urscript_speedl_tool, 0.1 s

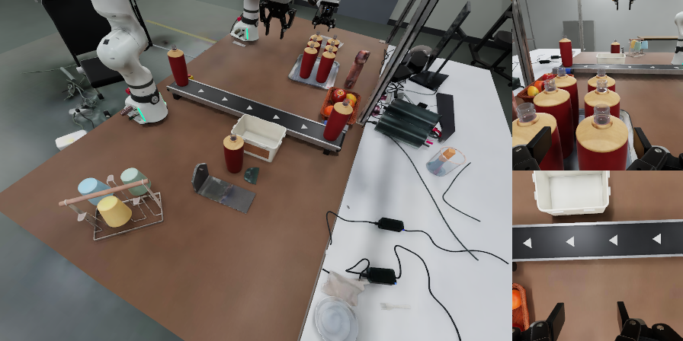R 97 372 961, 0 100 0, -91 0 42, 60. L 466 564 1589, -33 25 -91, -94 1 34, 88. Camera 772, 5 81 59, 100 -6 0

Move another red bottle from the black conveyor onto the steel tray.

speedl(in_tool([0.000, 0.000, 0.000, 0.00, 0.00, 0.00]), a=5) # right
rq_move(83) # right
speedl(in_tool([0.112, 0.001, -0.090, 0.00, 0.00, 0.00]), a=5) # left
rq_move(0) # left
